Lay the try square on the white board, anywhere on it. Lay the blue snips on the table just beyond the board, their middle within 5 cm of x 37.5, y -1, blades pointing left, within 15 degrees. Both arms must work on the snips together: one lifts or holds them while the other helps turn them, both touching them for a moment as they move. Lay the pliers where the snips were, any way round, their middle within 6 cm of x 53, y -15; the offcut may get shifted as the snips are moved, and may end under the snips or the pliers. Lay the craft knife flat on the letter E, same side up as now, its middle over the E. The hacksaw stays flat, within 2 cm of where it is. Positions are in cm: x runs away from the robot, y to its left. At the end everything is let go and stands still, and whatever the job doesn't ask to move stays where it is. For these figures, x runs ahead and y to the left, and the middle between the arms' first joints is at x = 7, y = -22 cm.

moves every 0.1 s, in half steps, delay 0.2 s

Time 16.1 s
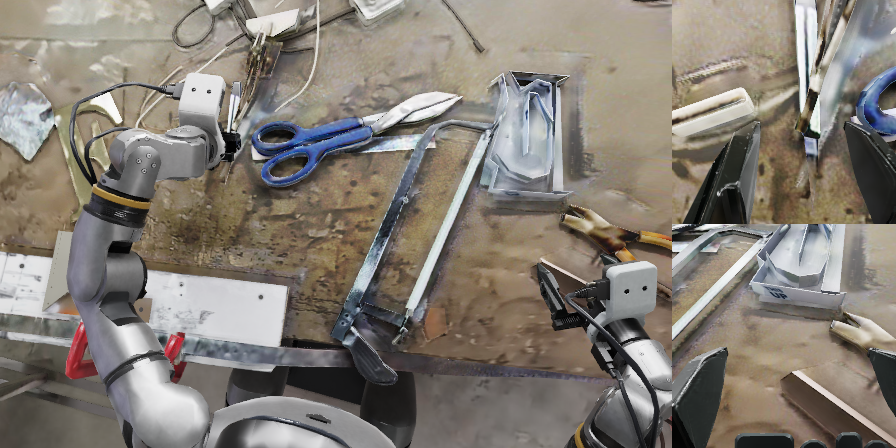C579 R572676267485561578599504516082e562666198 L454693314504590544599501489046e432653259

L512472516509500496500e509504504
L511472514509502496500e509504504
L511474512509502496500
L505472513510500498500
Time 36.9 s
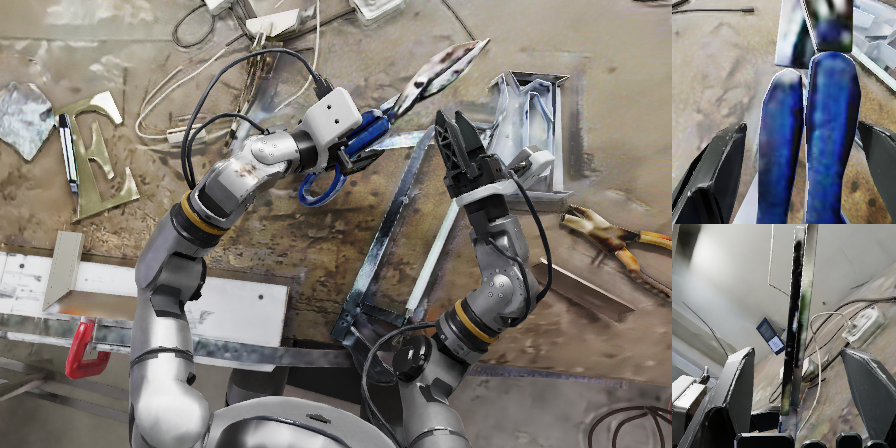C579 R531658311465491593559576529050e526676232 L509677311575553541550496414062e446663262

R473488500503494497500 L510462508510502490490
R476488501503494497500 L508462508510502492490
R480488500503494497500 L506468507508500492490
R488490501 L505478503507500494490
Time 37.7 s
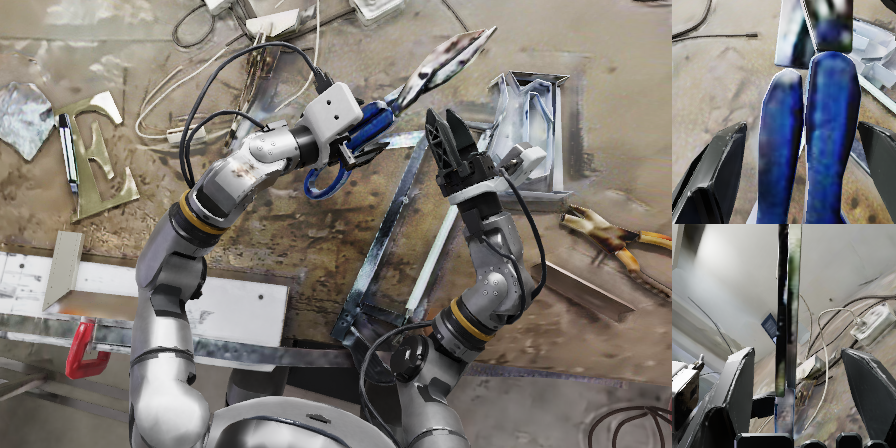C579 R527657311463490592558575531050e526676232 L510673312577547543550498413062e446662262

hold
hold
hold
R496500509502502502500
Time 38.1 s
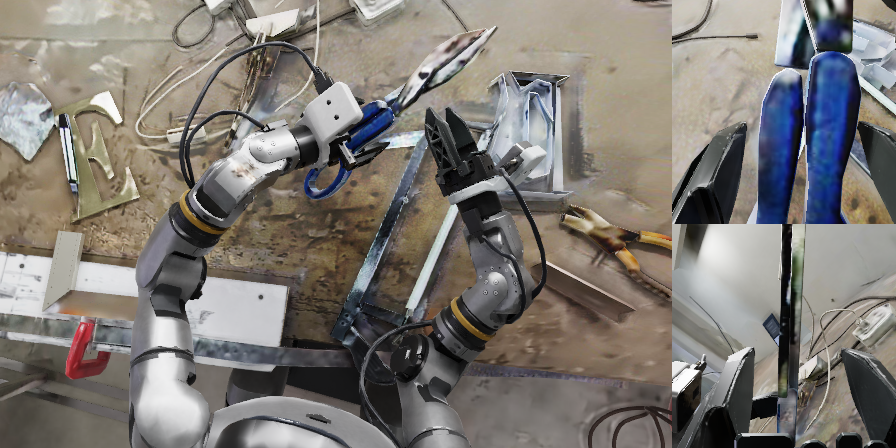C579 R527657311462490592558575532050e526676233 L510673312577547543550498413062e446662262

R491496516502504502500
R483492534505508503500
R478490548507512503500
R482494547505512503500
R488498538502510502500
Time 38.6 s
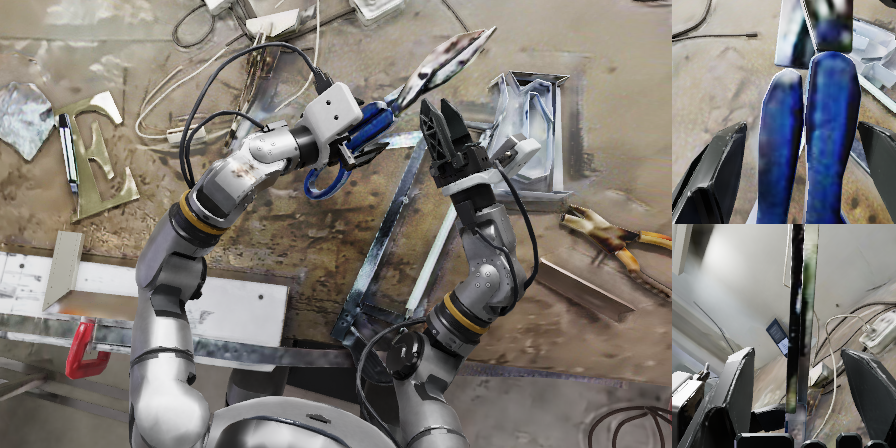C579 R525655315464486592557575533050e524675234 L510673312577547543550498413062e446662262

R496502519500506500460
R498504509500504498460
R498504502500502498473
R494502501500500500492
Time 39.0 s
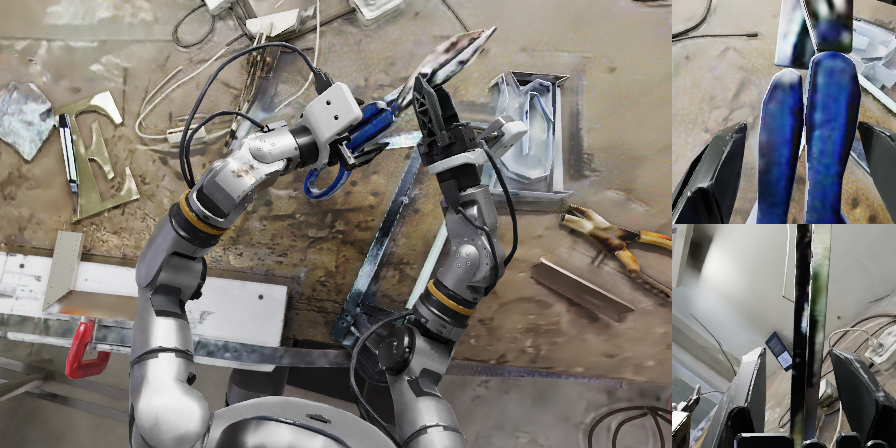C579 R523654320469484594558575532027e522673236 L510673312577547543550498413062e446662262

R494502501500500500493
R494502501500500500493
R496502501
R488502503502494500490 L494500499498492500490
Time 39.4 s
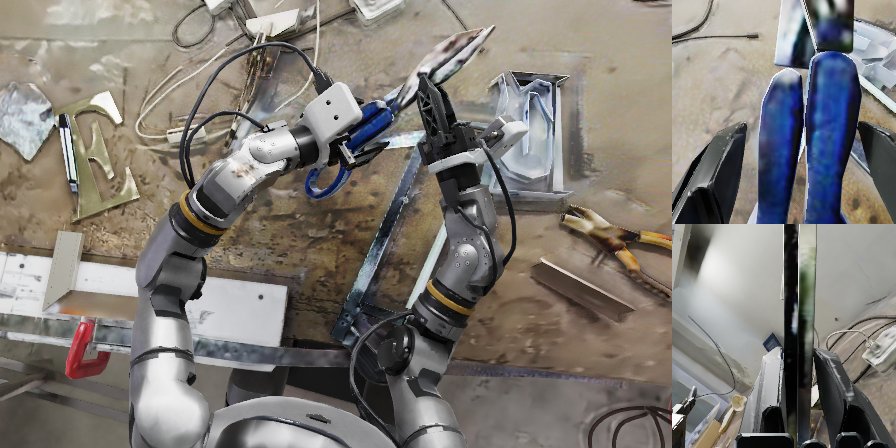C579 R523654320469484594558575532017e522673236 L510673312577547544550498413062e446662262

R480502504504490501490 L487500497500486500490
R469498507507486505490 L480496494500478500490
R465494508510484506490 L478492493502474498490
R459492509512482508490 L475492491500470498490
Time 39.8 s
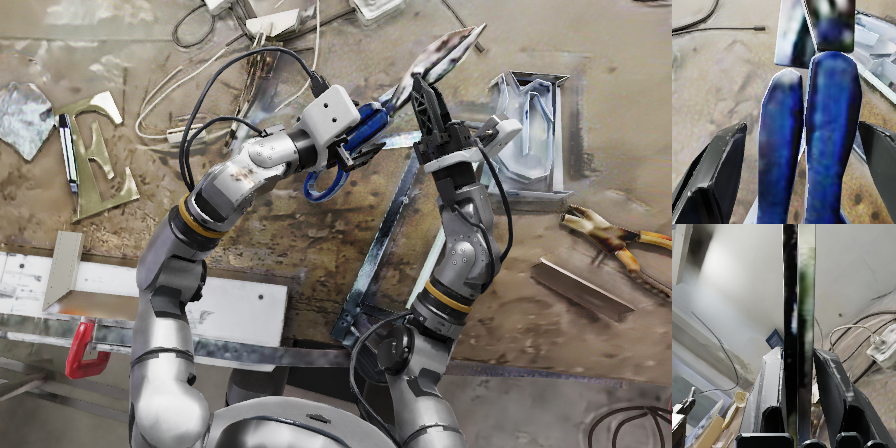C579 R521655321466483593556575534017e521672236 L508674312574548548555499416062e446664261

R455494508512480510490 L473492490500468498490
R452494507513480511490 L471492490500468498490
R456494506513482511490 L475492489502472498490
R468494503508486508490 L485492489502482498490
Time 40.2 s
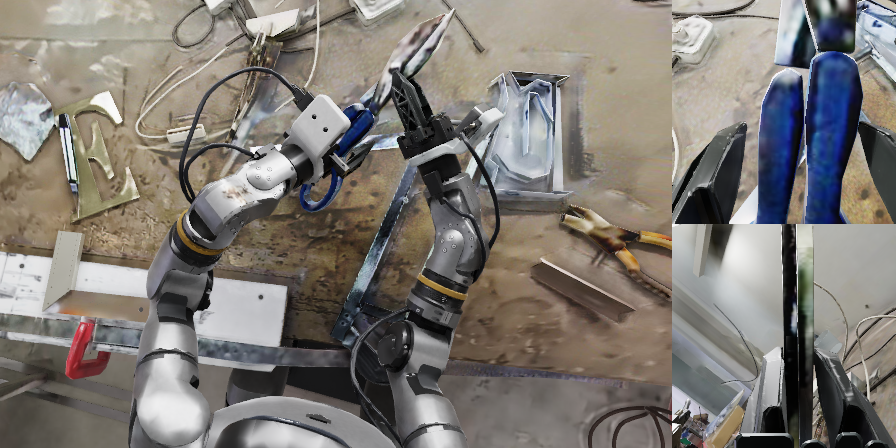C579 R514655323458477588549575544017e521671238 L503674311562549562571500429062e447669259

R474494502508488508490 L490492490502486498490
R478494501506490507490 L493492489501488496490e503506495
R480496502506492507490 L496494491501490496490e499506496
R484496502504492507490 L500494490501492496490
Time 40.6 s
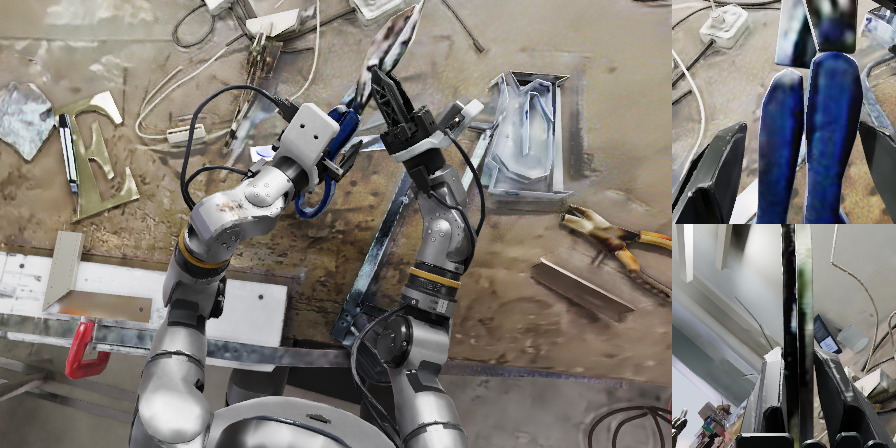C579 R508655324452471583542575551016e521669239 L498673311551549571581501441062e451673257

R488496501504494507490 L504494491501494496490
R488496501504494507490 L504494489499494496490
R486498501504494507490 L504494489500494498490e494500499
R488498501501494506490 L504496491e486496501
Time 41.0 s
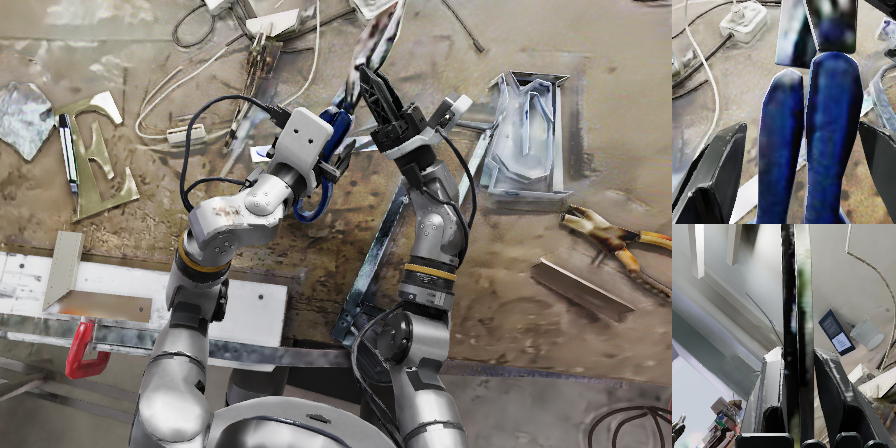C579 R504654324449468580538575555016e521667241 L495673310545548575585501448062e451674256

R494500501501496504490 L510498492
L516500490
L517498492499504496490
L517496492501506496490
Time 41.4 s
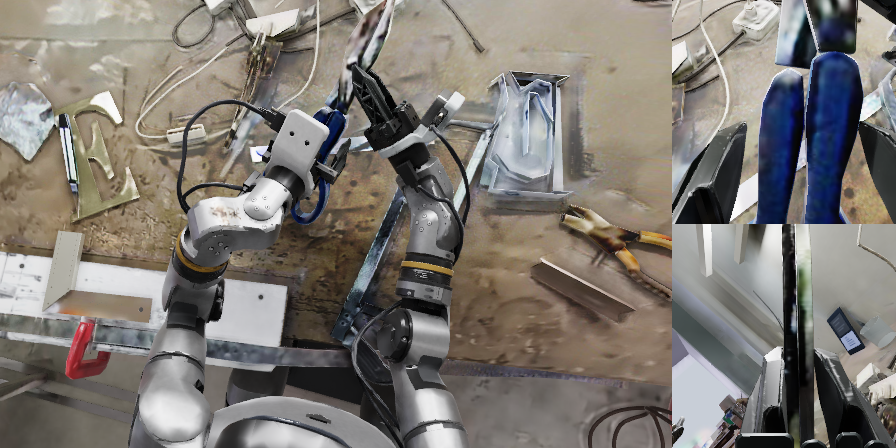C579 R502654324447466578535574557016e521666241 L494673310541548577588502452062e450674256

R504498499 L517496492501506496490
L517496492501506496490
L515498493500506498490
L511498493
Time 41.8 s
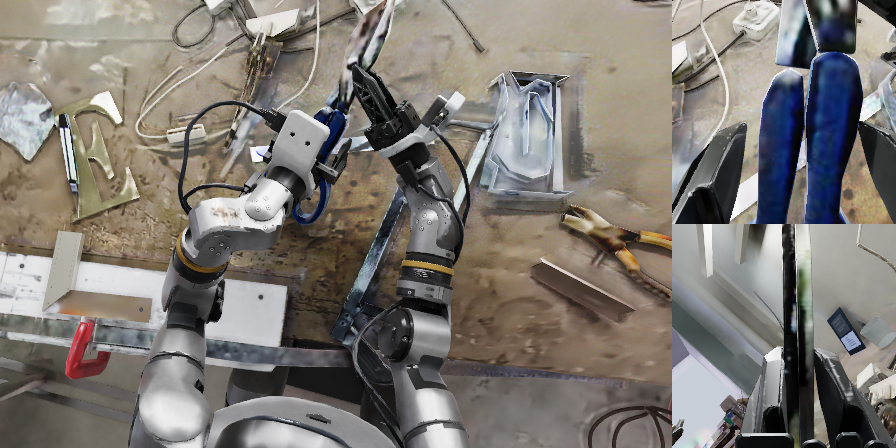C579 R502654324447465578535574557016e521666242 L494673310542548577588501452062e450674256

L509500494
L509500494
L507500494
L507502494
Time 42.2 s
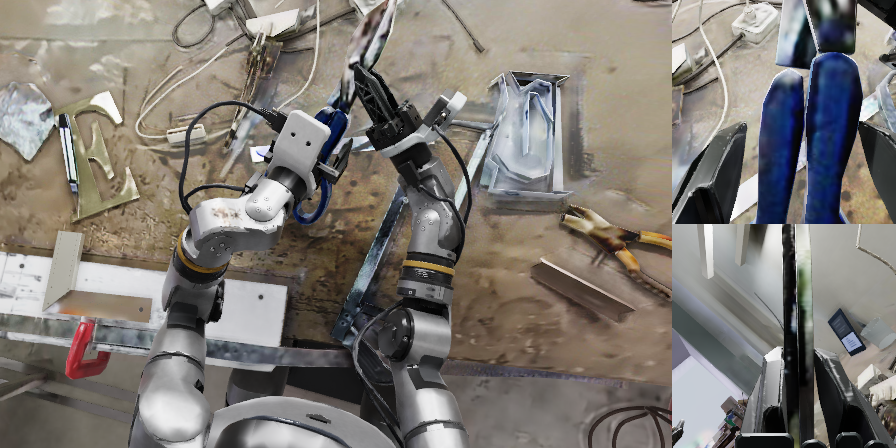C579 R503654324447465578534575557016e521666242 L494672310542547578588501452062e450674256

L507502494
L505502497
L505502497
L505502497
L503500497
L503500497
hold
L503502497
L503502497
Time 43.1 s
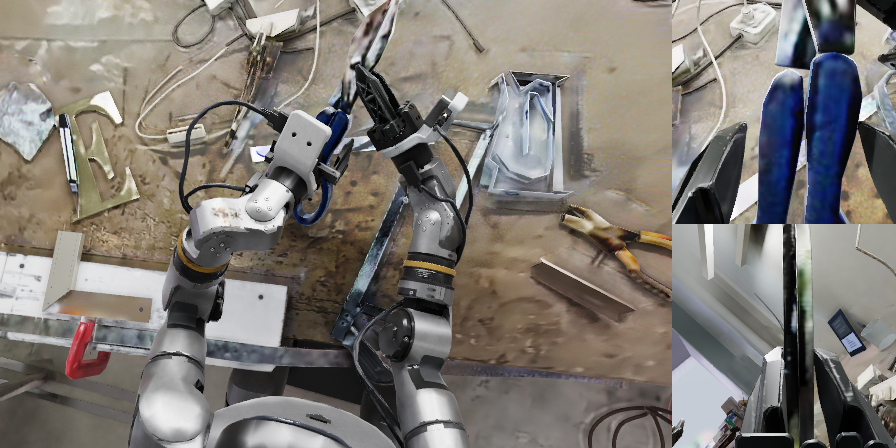C579 R503654324448465578534575557016e522666241 L495672310542547577587501451062e450674256

L503502497
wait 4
R498500500500500500532
R498500500500500500532
R500500502500502500523 L486502509503492503490
R503500503500502500505 L468502521503484505490
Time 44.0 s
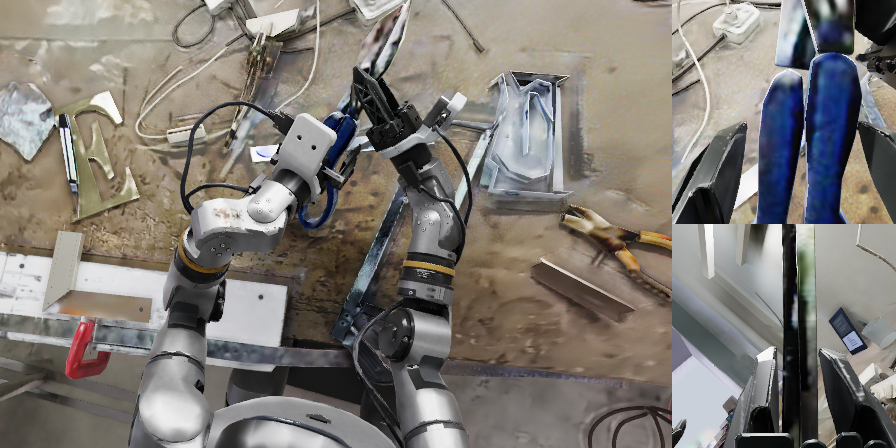C579 R502654324447465577533575557033e521666241 L499672307549547573584498445061e450674256

R505498503 L473502518503486503490
R507498503 L482504512500490502490
R509494502 L489504507500494500490
R520498496502504498500 L485502516498492500490
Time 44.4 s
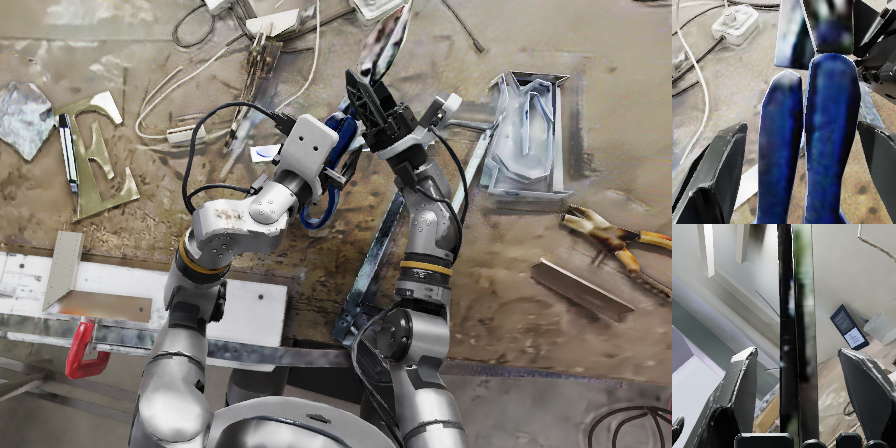C579 R501655324447465577533576557047e521666241 L498672308547547575585499447061e450674256

R530504489499506496500 L481500527496488501490
R554508484494508493500 L471500543493480504490
R570510482492510492500 L466498551493474504490e498472519
R564504484494508493500 L467502544493474504490e496474517
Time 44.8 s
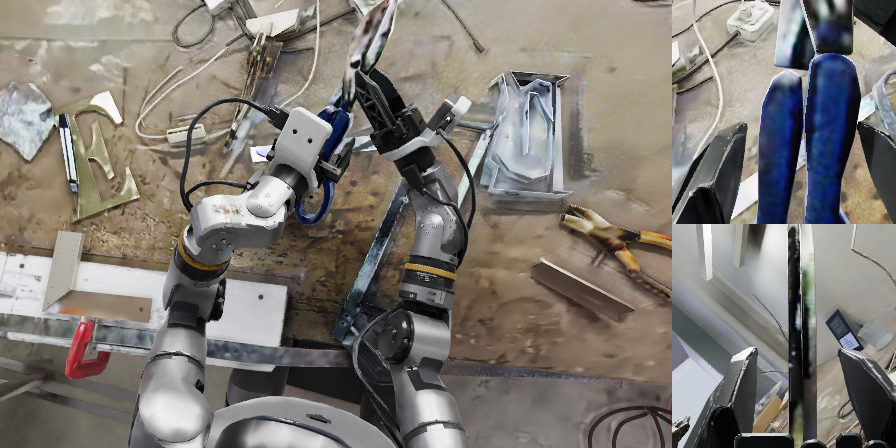C579 R505655323449466579536575556047e522667240 L495673311542549577588499452061e450673256

R566502485492506492500 L472508533488474503490
R571502488489506488500 L484514520484476502490
R563504490489504488500 L485510518486478501490
R558512483487500480500 L475512518482472504490
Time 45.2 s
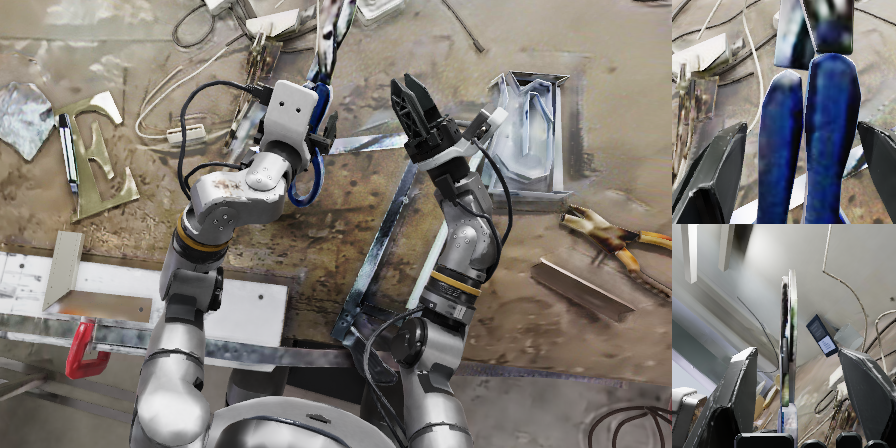C579 R517655321451472583543575551047e527670238 L489673319527554580595500468061e451670259

R559520479484496473500 L473512516480468504490
R563524472482494463500 L474516510478466503490e523480511
R557532471477490460500 L471518507478462503490e520484508
R555532469477490460500 L473518500480462500490
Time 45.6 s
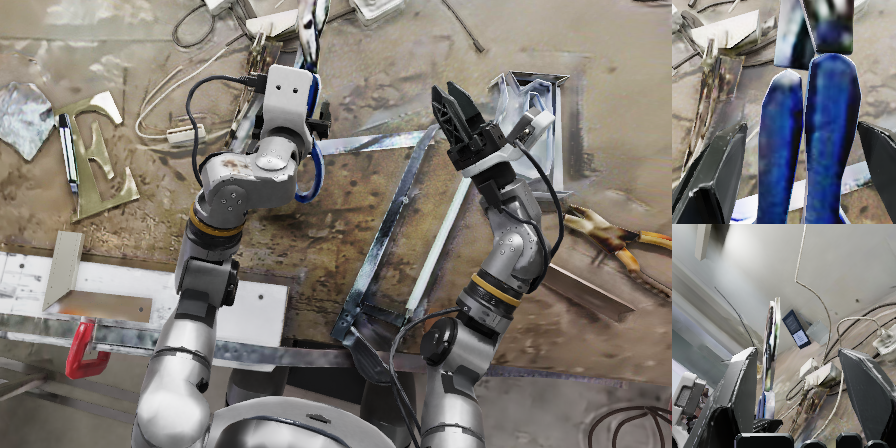C579 R530656318449485585554571545047e536668238 L484676322511562578599499487061e456668261

R557534471477490460500 L478516495481462498490
R555534471477490462500 L477514491483462498490
R559532470477490462500 L475510491485460497490
R561532470477492462500 L477510487485460497490
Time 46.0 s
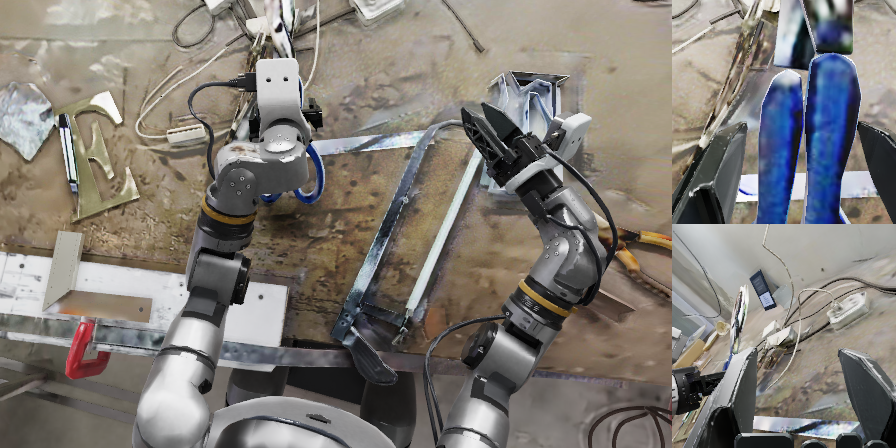C579 R540660313444510582569560540047e546662236 L479680322492572569599499512061e460666261

R563534470479492460500 L474508483485460497490
R565532469479494460500 L469510478485458497490
R566532467479494460500 L459510474485456499490
R563530461479494460500 L455508473487456499490
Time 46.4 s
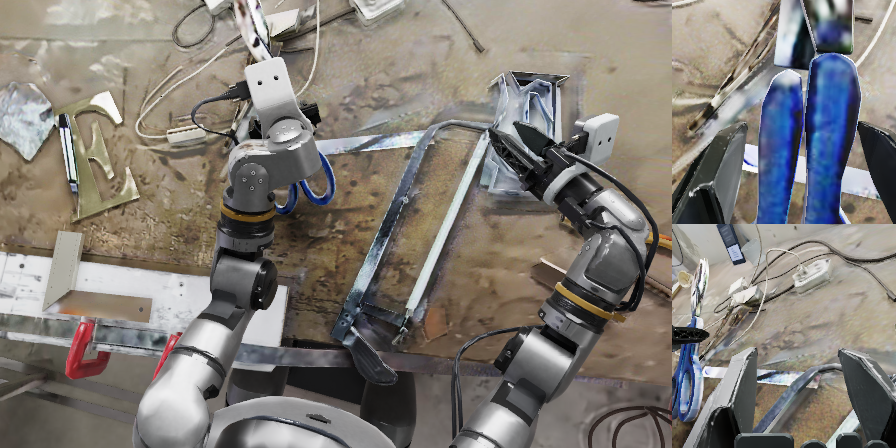C579 R550665308445533576580546538047e553654234 L476683319481579558593497535061e468666260

R562530456479494460500 L465506473487460499490
R561526450479494460500 L469504472489460498490
R558522448479494460500 L477504470489460498490
R556518449481492459500 L484506465493460495490
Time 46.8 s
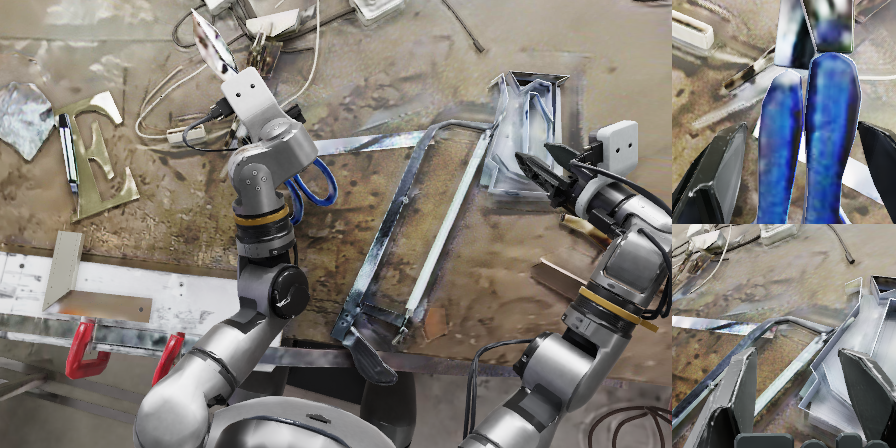C579 R561669301452555568588530537047e557648233 L470686314471586542580498560061e477664257

R556522449481492459500 L488504464495460497490
R560524446481494459500 L493504461497460497490
R560522446481494459500 L494500462499458496490
R558520446481494459500 L496500462499458496490
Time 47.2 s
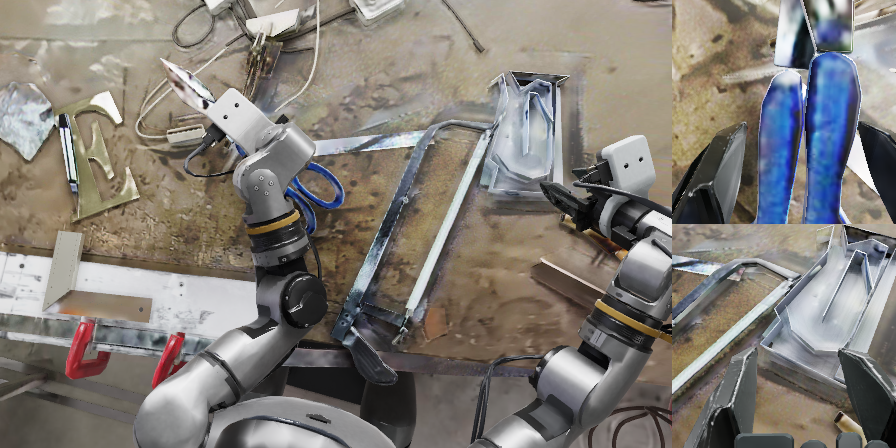C579 R570673293465573559591512540047e560646229 L467691307466591526562500579062e483662253

R558520448480494457500 L498500464501460496490
R560520446480494457500e520488463 L497504468502464498490
R560516446481494459500e520484461 L498508472502468498490
R558518446481494461500 L499516486504480501490
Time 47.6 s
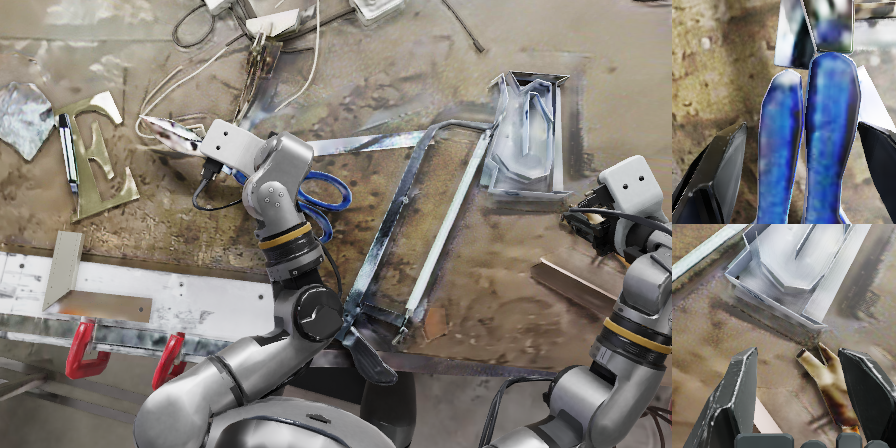C579 R579676284483586547589494544047e563646224 L467694298466593512538502592062e488661249

R554522449481494461500 L501526496505492503490
R557520452483496461500 L501520506507502505490e512494489
R556516459487498462500 L505508511509506504490e513484493
R546512469492498471500 L504502509505508505490
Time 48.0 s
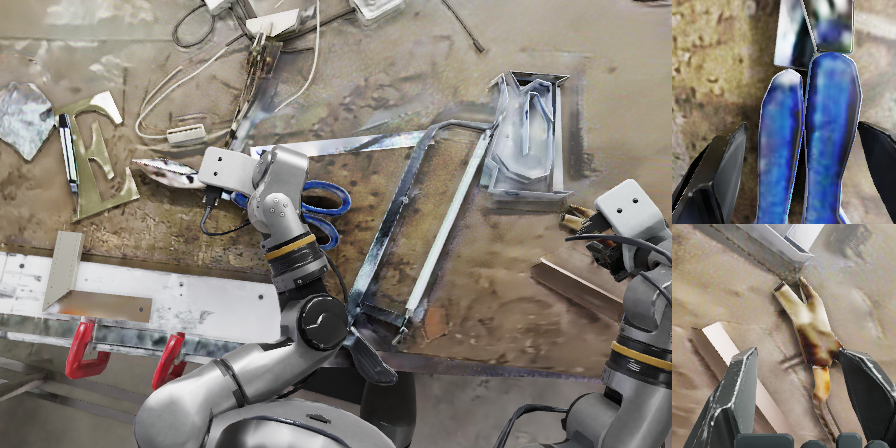C579 R588680275502594535583479552047e566644218 L466700293467594504523504597062e490662247

R540510477492500475500 L500500508503506505490
R537508482495502479500 L499498506501506506490
R537508482496502480500 L501498506501508504490
R533506482497504484500 L501498506501508504490e506488499
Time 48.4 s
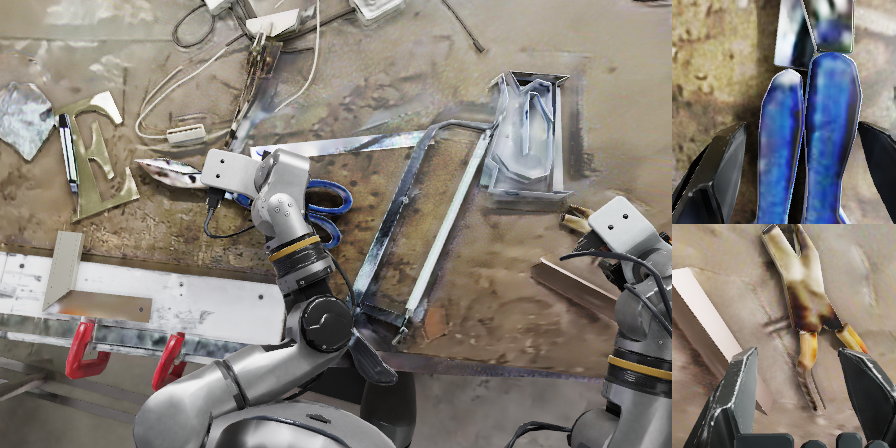C579 R593684270516594529576470557047e567644215 L466701293467594507522501597062e492660246

R531502485497504486500 L501498506501508504490e506486499
R528498486500504490500 L501498506501508506490
R528500486500504490500 L501498506501508504517
R528500486499504488500 L501498506503506503517
